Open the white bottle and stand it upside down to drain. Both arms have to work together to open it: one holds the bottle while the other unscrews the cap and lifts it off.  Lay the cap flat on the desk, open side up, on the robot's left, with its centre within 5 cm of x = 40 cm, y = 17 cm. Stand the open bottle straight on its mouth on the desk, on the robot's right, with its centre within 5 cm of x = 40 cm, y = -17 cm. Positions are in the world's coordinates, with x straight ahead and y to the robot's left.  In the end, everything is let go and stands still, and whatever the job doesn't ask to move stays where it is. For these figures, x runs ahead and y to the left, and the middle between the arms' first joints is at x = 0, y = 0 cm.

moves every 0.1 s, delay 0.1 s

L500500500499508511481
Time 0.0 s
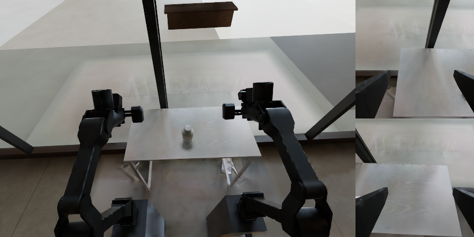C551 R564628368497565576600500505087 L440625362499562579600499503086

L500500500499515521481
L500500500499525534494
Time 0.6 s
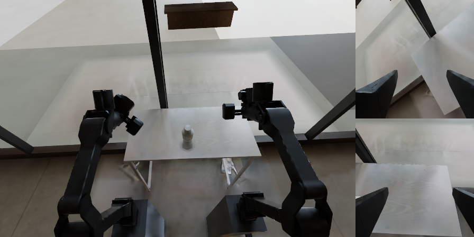C551 R564628368497565576600500505086 L441625362499562578570557456066

L499499500498533545500
L500499500498533545500
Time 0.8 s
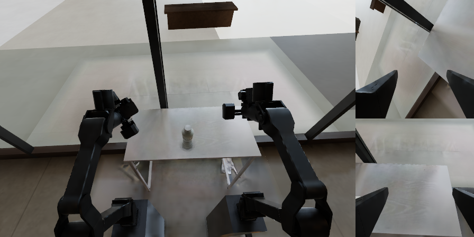C551 R564628368497565576600500505086 L440625362499562578528576441066

L500499500498533546500
L500499500498533546500
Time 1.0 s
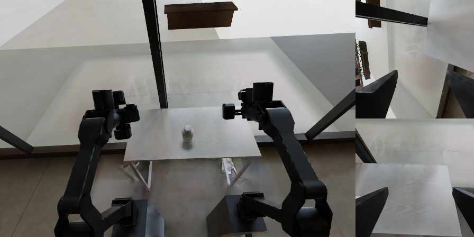C551 R564628368497565576600500505086 L440625362499562579489578438066

L500500500498533545500
L505503500501522529500
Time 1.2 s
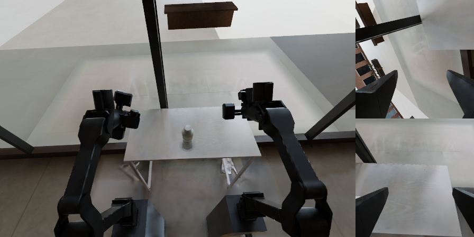C551 R564628368497565576600500505086 L440625362499562579452568445066

L510505499504512513500
L513507499504507505500
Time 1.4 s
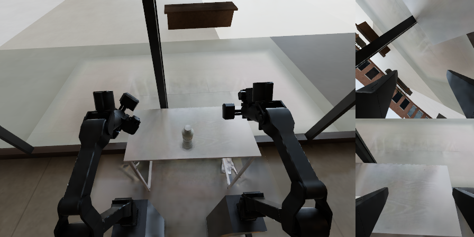C551 R564628368497565576600500505086 L442626362501560580440564452066

L509504500503505504500
L509505500503505504500
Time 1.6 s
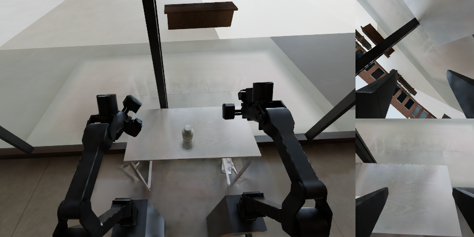C551 R564628368497565576600500505086 L444627362502558581435563457066

L511506500504506504500
L513507500505507504500
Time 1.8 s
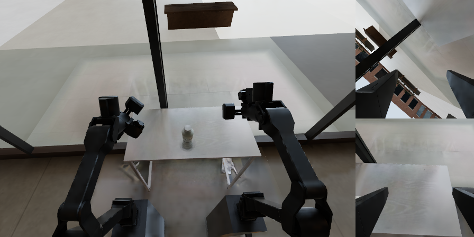C551 R564628368497565576600500505086 L446629362504556583433563461066

L513506499505507505500
L508504499503505503500
